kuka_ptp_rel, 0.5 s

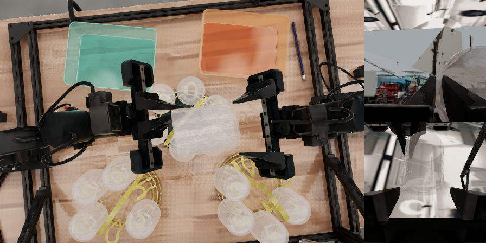R joints 1 77 28 83 1 0, -3 -90 383, 1 83 55, -100 0 1, 79. L joints 13 93 47 79 6 -4, 34 10 396, 0 -85 53, -100 0 0, 6. Camera 0 9 799, 4 -1 -100, -11 -99 1

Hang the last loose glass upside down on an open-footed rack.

R: PTP_REL {A1 -0.15, A2 6.43, A3 1.96, A4 5.98, A5 -0.18, A6 0.17}
R: GRIP(79.8)
L: GRIP(0.0)
